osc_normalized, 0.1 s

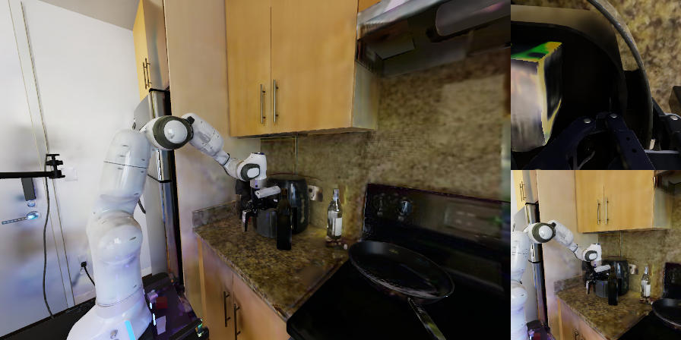R 623 91 139, 7 6 -100, -99 15 -6, 30. Camera 32 -641 528, 61 78 -15, 79 -62 -2

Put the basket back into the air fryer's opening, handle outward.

[0.034, -0.018, 0.003, 0.009, 0.000, 0.026, 1.00]
